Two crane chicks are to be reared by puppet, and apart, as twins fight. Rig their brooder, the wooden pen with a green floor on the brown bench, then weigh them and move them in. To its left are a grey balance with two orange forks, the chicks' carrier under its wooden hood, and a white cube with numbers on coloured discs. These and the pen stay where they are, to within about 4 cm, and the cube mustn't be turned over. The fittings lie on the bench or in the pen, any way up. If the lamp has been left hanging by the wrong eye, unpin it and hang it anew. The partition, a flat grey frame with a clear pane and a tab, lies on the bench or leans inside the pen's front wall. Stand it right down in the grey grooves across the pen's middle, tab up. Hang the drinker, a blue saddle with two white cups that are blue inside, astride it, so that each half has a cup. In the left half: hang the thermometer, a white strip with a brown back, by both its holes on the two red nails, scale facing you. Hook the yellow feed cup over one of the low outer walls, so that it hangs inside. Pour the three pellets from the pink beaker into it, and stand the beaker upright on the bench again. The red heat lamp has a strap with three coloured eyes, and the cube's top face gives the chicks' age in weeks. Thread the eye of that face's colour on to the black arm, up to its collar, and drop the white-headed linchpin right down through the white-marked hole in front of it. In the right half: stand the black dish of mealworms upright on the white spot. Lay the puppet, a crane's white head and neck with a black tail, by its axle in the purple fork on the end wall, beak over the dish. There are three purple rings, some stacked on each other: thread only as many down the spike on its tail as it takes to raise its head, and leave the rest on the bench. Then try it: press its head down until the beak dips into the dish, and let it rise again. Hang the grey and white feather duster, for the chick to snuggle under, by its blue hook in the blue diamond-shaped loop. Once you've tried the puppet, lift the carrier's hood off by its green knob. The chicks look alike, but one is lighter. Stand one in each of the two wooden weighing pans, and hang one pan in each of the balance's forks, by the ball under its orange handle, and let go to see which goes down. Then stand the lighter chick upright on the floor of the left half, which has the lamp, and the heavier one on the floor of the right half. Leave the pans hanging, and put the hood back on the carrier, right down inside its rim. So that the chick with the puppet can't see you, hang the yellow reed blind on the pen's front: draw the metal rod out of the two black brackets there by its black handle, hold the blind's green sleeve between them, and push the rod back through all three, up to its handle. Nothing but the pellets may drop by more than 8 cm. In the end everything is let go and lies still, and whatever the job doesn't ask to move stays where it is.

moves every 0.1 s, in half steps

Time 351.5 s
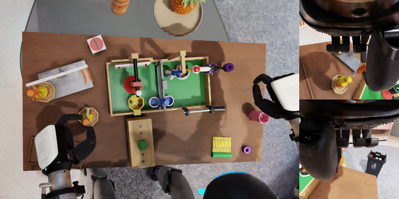C601 R613675249489591540521542411000e621636165 L489678224554570546434501575027e476622139

L508514508498502502500
L504510506
L502504502
hold
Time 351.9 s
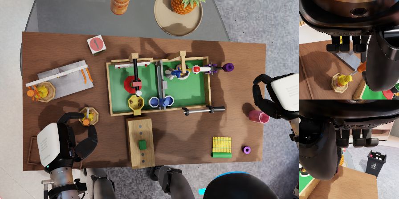C601 R613675249489591540521542411000e621636165 L489679225554571545434502575027e476623140

L500500502502502502473
L502498504502502500473
L502498504502502500491
L500498502500500500491
